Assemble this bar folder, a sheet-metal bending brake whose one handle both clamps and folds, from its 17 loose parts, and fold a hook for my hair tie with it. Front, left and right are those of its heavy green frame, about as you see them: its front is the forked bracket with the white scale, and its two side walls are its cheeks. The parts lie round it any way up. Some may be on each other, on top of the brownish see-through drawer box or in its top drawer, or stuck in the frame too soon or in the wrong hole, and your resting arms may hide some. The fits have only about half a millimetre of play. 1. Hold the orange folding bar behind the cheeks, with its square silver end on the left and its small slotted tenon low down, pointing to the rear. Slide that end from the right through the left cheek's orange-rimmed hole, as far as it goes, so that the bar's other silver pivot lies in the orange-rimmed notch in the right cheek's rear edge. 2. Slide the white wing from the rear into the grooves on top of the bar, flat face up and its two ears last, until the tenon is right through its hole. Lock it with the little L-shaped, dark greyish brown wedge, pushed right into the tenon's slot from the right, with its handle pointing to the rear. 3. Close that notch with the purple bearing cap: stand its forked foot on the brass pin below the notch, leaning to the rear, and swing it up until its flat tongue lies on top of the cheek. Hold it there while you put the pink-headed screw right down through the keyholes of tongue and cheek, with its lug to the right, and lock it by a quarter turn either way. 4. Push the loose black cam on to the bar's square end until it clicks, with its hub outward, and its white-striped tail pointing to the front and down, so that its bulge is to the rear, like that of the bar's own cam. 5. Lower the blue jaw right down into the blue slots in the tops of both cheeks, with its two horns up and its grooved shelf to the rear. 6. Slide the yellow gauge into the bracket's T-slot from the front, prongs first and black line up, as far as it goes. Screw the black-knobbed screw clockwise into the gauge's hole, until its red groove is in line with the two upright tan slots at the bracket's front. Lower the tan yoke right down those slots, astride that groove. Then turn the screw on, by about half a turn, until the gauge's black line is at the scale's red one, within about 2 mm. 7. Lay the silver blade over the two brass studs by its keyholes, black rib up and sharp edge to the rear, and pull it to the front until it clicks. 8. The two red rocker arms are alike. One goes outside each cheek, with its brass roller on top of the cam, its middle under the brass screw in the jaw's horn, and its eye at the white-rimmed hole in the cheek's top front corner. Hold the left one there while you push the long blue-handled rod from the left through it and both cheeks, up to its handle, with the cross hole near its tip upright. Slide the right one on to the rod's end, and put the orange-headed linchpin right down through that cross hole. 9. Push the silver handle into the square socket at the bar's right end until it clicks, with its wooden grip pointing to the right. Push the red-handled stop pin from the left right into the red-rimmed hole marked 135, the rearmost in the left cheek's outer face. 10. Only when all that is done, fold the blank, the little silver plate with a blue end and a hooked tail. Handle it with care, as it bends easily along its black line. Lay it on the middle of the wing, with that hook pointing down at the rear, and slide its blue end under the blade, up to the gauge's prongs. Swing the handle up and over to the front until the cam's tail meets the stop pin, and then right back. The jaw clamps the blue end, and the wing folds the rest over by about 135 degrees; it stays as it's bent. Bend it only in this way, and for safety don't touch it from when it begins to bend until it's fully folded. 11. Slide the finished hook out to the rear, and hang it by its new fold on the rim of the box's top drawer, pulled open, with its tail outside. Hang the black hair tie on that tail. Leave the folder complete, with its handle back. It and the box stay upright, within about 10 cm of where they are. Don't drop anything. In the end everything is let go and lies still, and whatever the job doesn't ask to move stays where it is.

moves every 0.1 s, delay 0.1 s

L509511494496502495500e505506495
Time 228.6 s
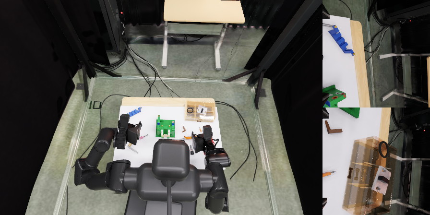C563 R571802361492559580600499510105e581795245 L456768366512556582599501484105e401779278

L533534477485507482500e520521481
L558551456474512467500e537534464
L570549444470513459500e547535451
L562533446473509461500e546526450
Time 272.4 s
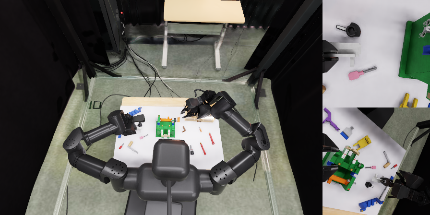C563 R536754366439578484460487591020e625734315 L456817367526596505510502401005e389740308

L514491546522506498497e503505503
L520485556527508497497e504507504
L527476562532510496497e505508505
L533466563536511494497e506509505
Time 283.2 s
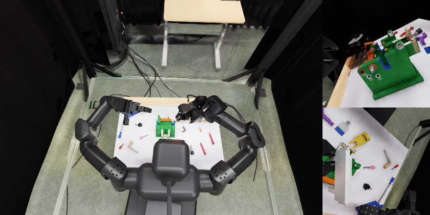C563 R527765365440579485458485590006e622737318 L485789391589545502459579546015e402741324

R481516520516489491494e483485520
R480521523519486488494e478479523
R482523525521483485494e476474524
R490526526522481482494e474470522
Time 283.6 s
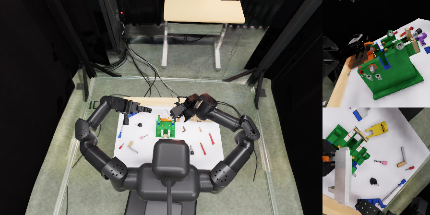C563 R519772373453588496441472576006e615731326 L485789391589545502459579546015e402741324

R497525527522481480494e475467519
R506522527520482480494e476467514
R511517525517484481494e479470510
R514512521513488484494e484476507
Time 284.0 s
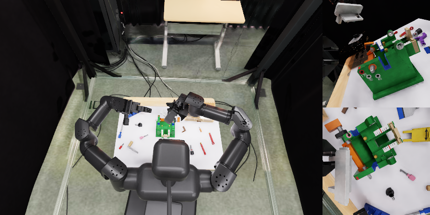C563 R519783384479597516414474544006e605720333 L485789391589545502459579546015e402741324

R511506514507493490494e490484504
R506502507503498495494e496493501
R503499504
hold
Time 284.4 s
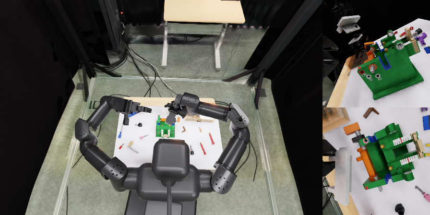C563 R522785387487597521409480537006e602715334 L485789391589545502459579546015e402741324

hold
hold
R500503503502499499494e498501501
R500515509505497496494e493504504
R499530514509494492494e485508508
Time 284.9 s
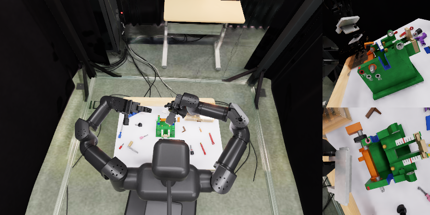C563 R522786389489596525408480535006e600716335 L485789391589545502459579546015e402741324

R498542518511490489494e480512510
R497546518513488487494e476515511
R496544517513486487494e476516510
R494540512512486488494e477515508
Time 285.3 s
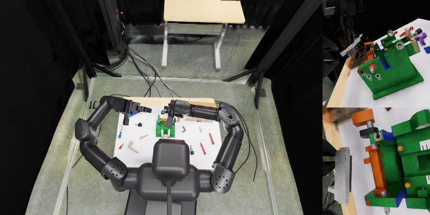C563 R520802397499591542402492515006e592720339 L485789391589545502459579546015e402741324

R494532509509488491494e481512506
R496521504505492494494e488508504
R500509502502497497494e495504501
R500503500
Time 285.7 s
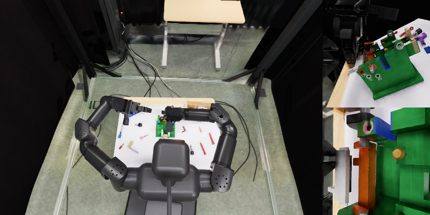C563 R518810400502586551400500503006e587723341 L485789391589545502459579546015e402741324

hold
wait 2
R500503498
R501504496
R501504494
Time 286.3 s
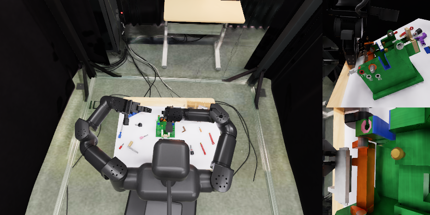C563 R518811400502586551400500503006e587724341 L485789391589545502459579546015e402741324

R501503495
R501501497
R501501496
R502500495
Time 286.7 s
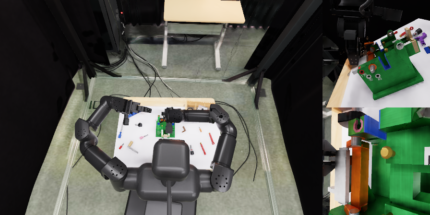C563 R518811398502586551400500503006e587724341 L485789391589545502459579546015e402741324

R502501495
R501501495
R501500494
R501501494
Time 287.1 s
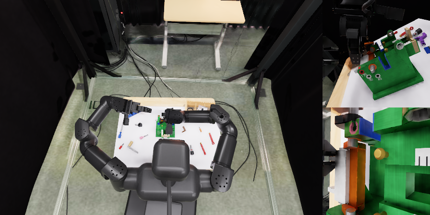C563 R518811396502586551400500503006e588724341 L485789391589545502459579546015e402741324

R500501493e506505498
R500501492e506505498
R500501492
R500501493
